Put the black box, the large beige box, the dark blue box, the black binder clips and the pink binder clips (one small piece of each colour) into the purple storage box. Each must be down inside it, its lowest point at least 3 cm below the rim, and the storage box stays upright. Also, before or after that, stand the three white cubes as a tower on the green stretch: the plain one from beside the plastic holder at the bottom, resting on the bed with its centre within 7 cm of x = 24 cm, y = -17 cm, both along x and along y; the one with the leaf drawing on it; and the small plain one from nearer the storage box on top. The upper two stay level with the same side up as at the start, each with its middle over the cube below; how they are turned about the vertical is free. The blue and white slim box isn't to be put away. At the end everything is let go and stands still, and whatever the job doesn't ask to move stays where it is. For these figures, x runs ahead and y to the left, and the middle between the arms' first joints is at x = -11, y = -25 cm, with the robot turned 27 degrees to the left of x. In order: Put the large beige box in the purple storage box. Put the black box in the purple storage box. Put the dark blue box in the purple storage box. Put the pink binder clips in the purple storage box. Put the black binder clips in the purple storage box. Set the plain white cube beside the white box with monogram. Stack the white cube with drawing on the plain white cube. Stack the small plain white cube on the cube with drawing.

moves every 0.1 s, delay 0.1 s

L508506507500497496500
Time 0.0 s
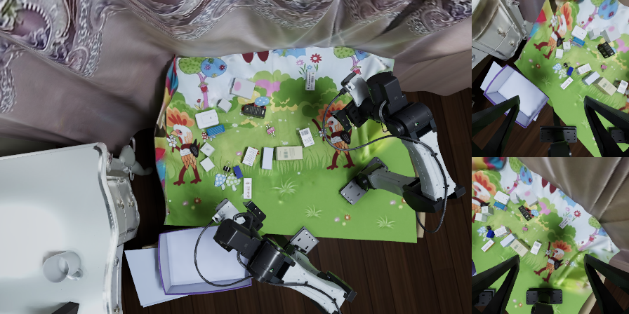C586 R581743313464586536571500570098 L497744229468589533573501569098

L516512515501494493500
L523517522501491490500
L524518523501488489500
L524518524501485489500
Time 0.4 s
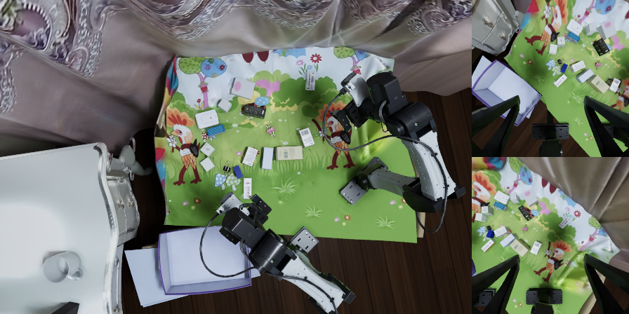C586 R581743313464586536571500570098 L503749234475591532571495570098

L523519524500484489500
L522520525499483489500
L521519526499482490500
L521519527499482491495
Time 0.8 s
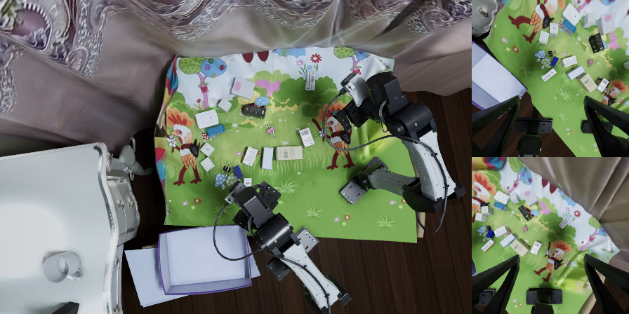C586 R581743313464586536571500570098 L513755242484595528562488578098

L522519526498482492495
L522520526497482493494
L522520526497481493500
L522520526497481494495
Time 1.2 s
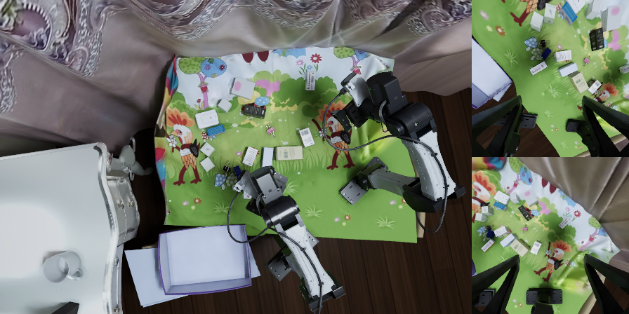C586 R581743313464586536571500570098 L521762250490597522550486586092

L522520526496481495500
L522520526496482496495
L521520527496482497500
L521518528497482498500
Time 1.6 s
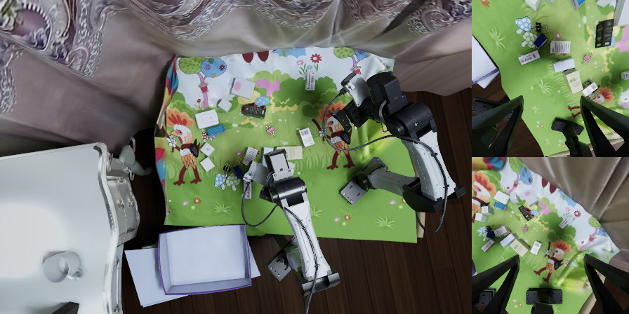C586 R581743313464586536571500570098 L530770258495599513536489593086

L521517530497482499500
L520515532498482500500
L520515533499483501500
L520516532499483502500
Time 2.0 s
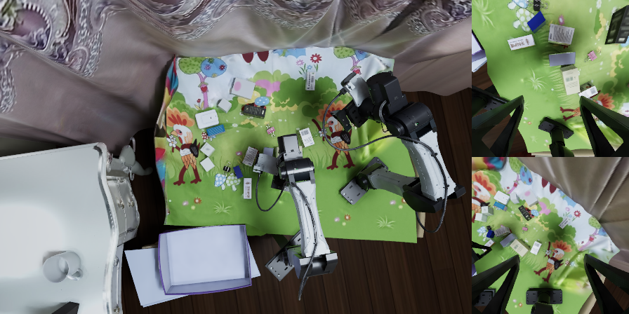C586 R581743313464586536571500570098 L539778265496600504521497598085

L520517532500484502500
L519519531500484503500
L518521530500485504500
L511512522501489503500
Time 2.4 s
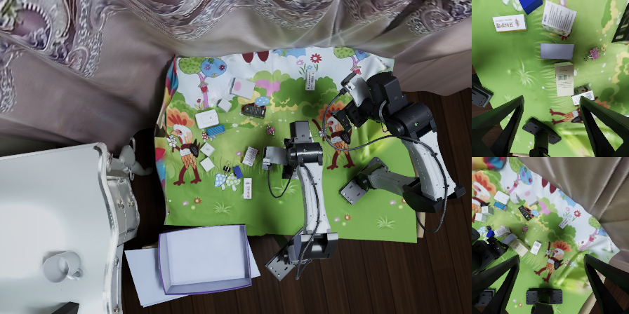C586 R581743313464586536571500570098 L546787273496600498508503600085

L507514518502491503500
L504514517503493503500
L505517516502495503500
L504514510500497503500
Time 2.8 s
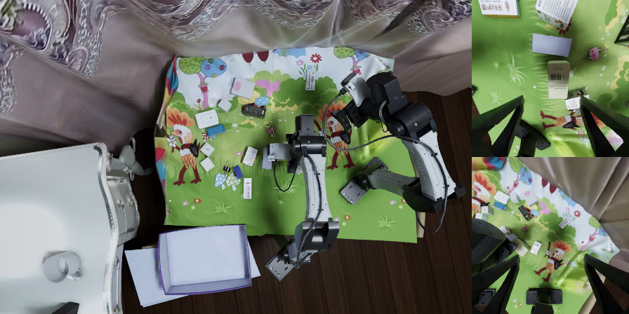C586 R581743313464586536571500570098 L549792277494600497499503600085

L502514506500498503500
L500514504
L499516502
L499515500
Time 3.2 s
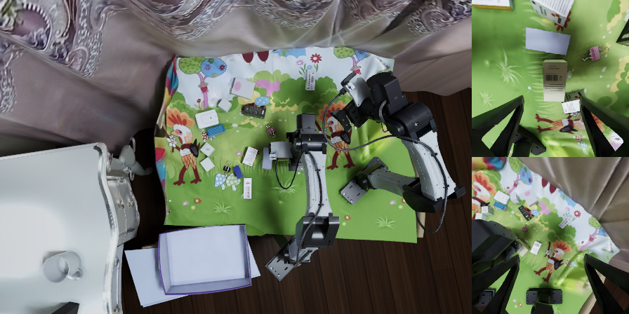C586 R581743313464586536571500570098 L550796279494600498497502600085

L500514501
L500513501
L500513501
L500513501
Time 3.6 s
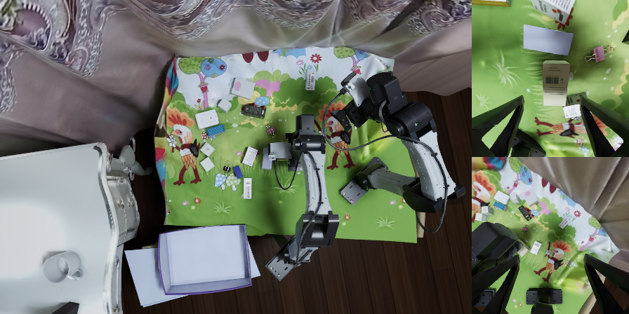C586 R581743313464586536571500570098 L550799279494600498497502600085

L500510501
L500508501
L500506501
L500505502
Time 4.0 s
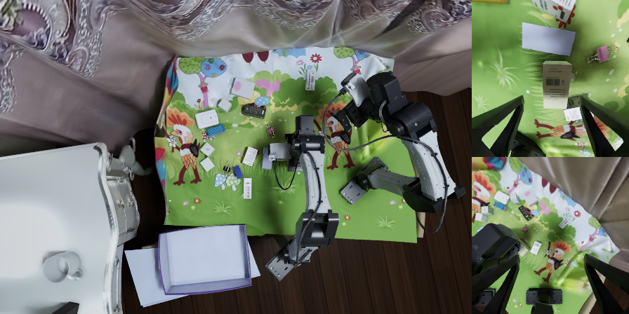C586 R581743313464586536571500570098 L550801279494600497497502600085

L500505502
L500504502
L500504501
L499502501
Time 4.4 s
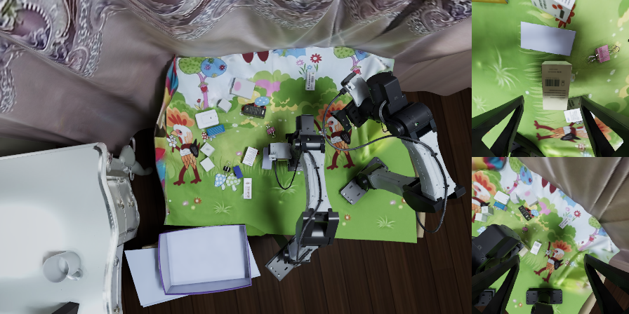C586 R581743313464586536571500570098 L550802279493600497497503600085

hold
hold
hold
hold
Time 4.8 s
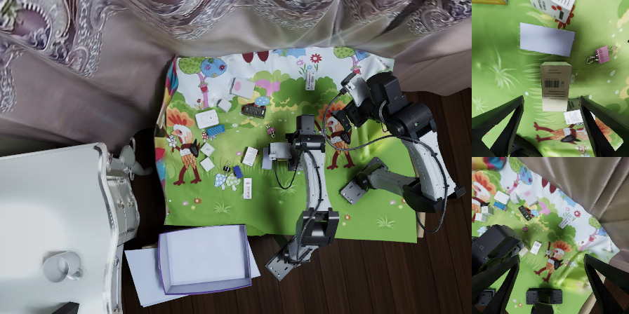C586 R581743313464586536571500570098 L550802279492600497497503600085

hold
L501510503500501499500
L501520506500502499500
L501528503
L501529499
L501524497
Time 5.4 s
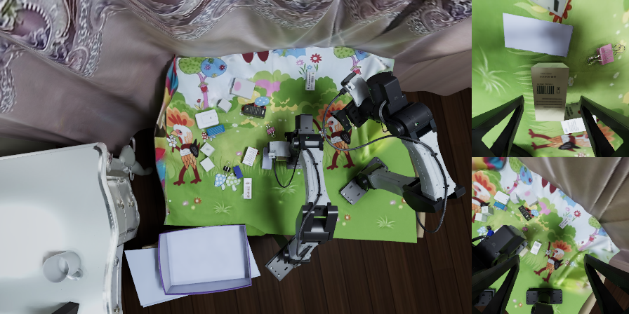C586 R581743313464586536571500570098 L550809281492600498497501600085

L501520497
L501515498
L501511498
L501506499499502499495
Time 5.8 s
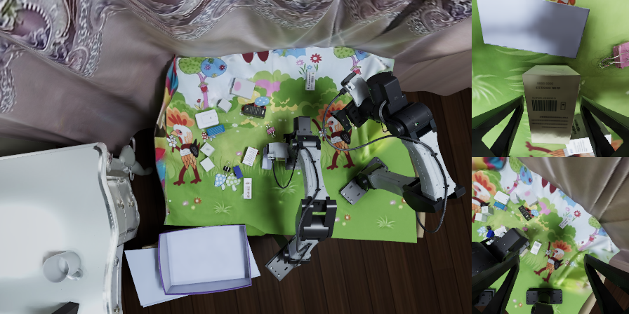C586 R581743313464586536571500570098 L550816281492600498497502600085

L501503499500502499495
L501501500500502499490
L501500499500502499490
L501499499500502499490
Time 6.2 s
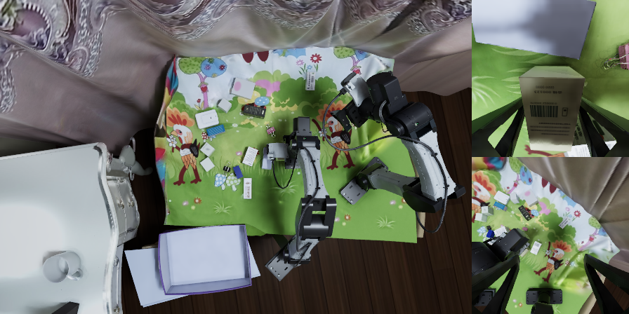C586 R581743313464586536571500570098 L550817280492600498497502600075

L501499499500502499490
L501499500500501499490
L501498500500501499490
L501498501500500499490
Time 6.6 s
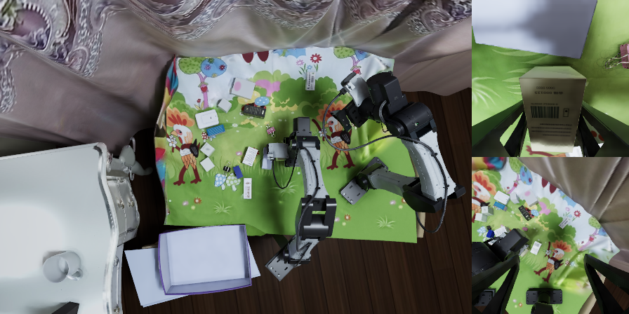C586 R581743313464586536571500570098 L550817280492600497498503600060

L501498501500500500490
L501498501500500500490
L501498501501500500490
L501498502501500500490
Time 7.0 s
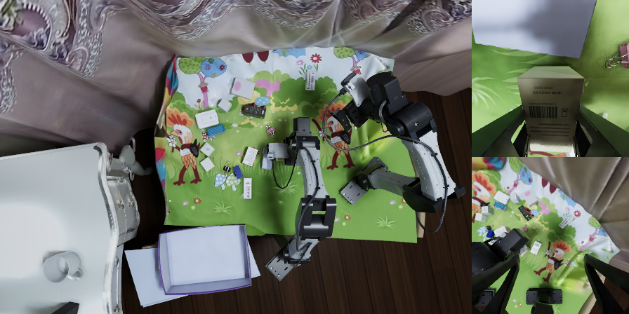C586 R581743313464586536571500570098 L550817280492600497499503600046

L501499501500500500490
L501499501500500500490
L501499502501500500495
L501499502501500500495
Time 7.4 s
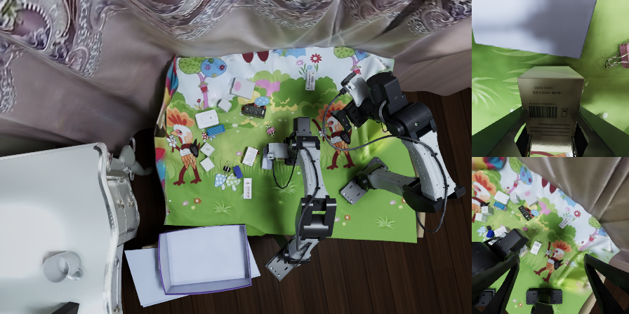C586 R581743313464586536571500570098 L550817280492600497499503600043

L501491501501500500495
L500484501500500500505
L500472503
L500461507503499499500
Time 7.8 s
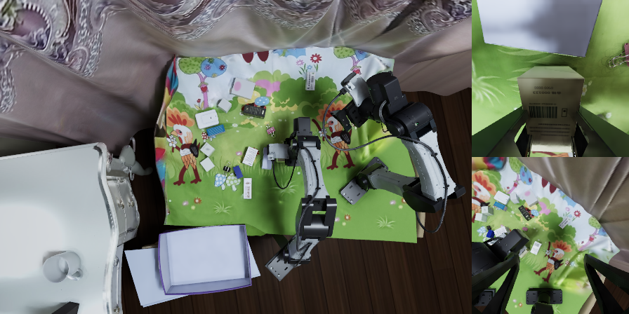C586 R581743313464586536571500570098 L550816279492599494499506600043

L500458508505499499500
L500456509506500500500
L499466508506500500500
L499477508506499500500
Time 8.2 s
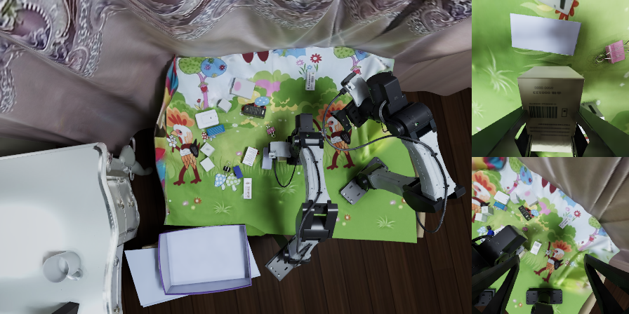C586 R581743313464586536571500570098 L550807279492599493499507600043

L499486505505499500500
L499487503504500500500
L499488503504499500500
L499488503504499500500
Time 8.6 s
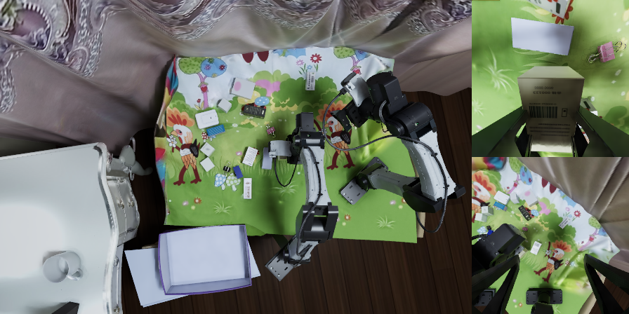C586 R581743313464586536571500570098 L550805280492600495499505600043

L499489503503500500500
L499492502
L499496502
hold
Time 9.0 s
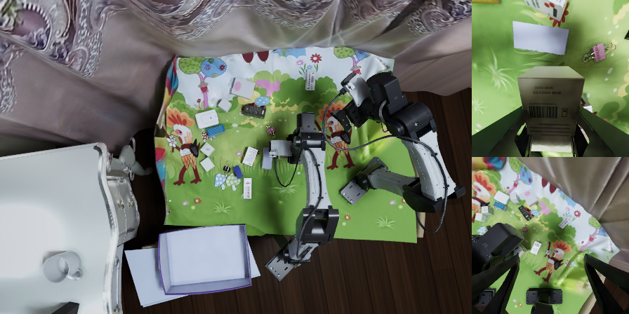C586 R581743313464586536571500570098 L550802281492600498499502600043

hold
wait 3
L490500493
L480500486500499499500
L471500477
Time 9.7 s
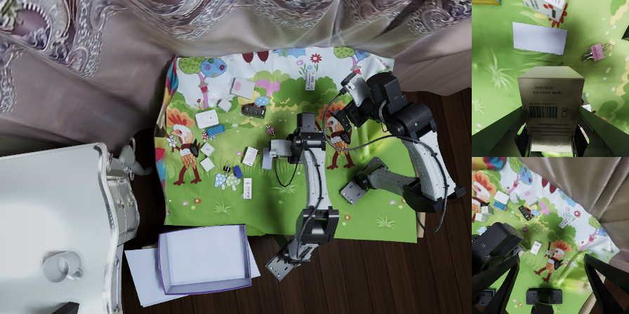C586 R581743313464586536571500570098 L550801281492600498499502600043

L465503471
L466506469
L468508468497501499500
L469507468497502498500
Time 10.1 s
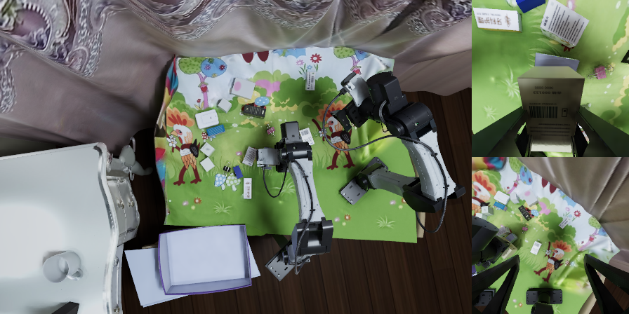C586 R581743313464586536571500570098 L538799273493600499496501600043

L470507468497502498500
L471507467498502498500
L472508465498502498500
L474508464498502498500
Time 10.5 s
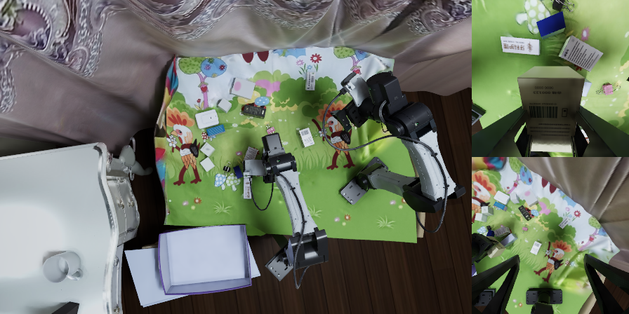C586 R581743313464586536571500570098 L528799264494600499495501600043

L475508464498502499500
L477508463498503499500
L478508462498503498500
L479508460498503498500
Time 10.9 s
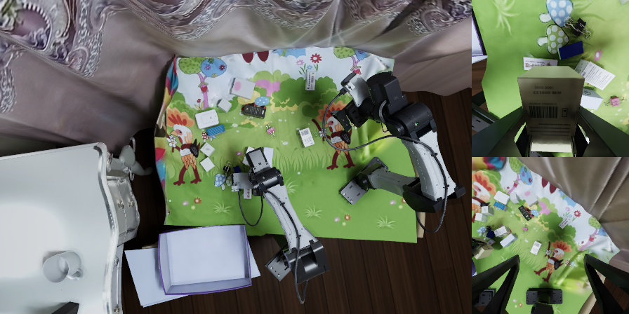C586 R581743313464586536571500570098 L518798253494600499493500600043

L481509460498503498500
L483509459498503498500
L484510459498503498500
L486511459498503498500
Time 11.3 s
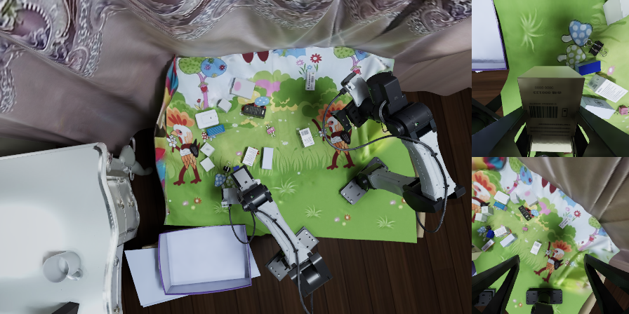C586 R581743313464586536571500570098 L510797241494600499492500600043

L487511459498504498500
L489512459498504498500
L490513458498504498500
L491514458499504498500
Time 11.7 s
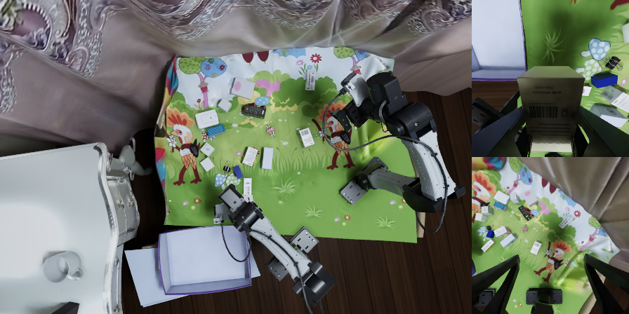C586 R581743313464586536571500570098 L504798228494600499491500600043

L492515458499504498500
L493516458498504498500
L495517459498504497500
L496519459498505497500
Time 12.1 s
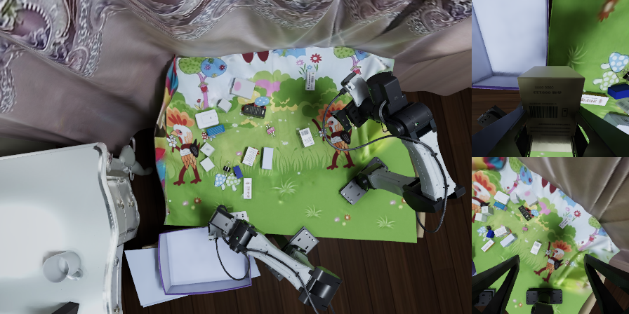C586 R581743313464586536571500570098 L499799214493600499489500599043

L496520460499505497500
L498523461499505497500
L498524461499505497500
L500528463499505497500
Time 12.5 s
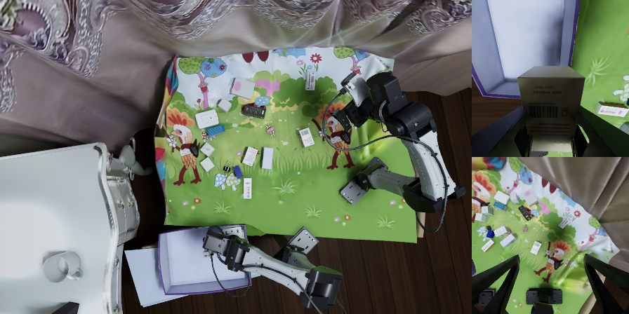C586 R581743313464586536571500570098 L495803201492600499488500599043

L501530465500505497500
L504537468500505495500
L505542471500505494500
L510548478500505493500
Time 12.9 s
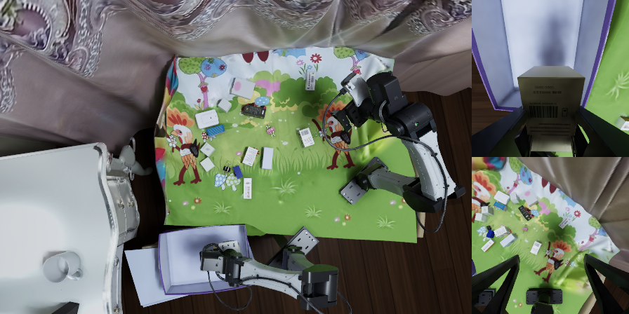C586 R581743313464586536571500570098 L491809189488599498488500599043

L513551484500504493500
L518553492501504493500
L521553497501503493500
L521539500502502492500
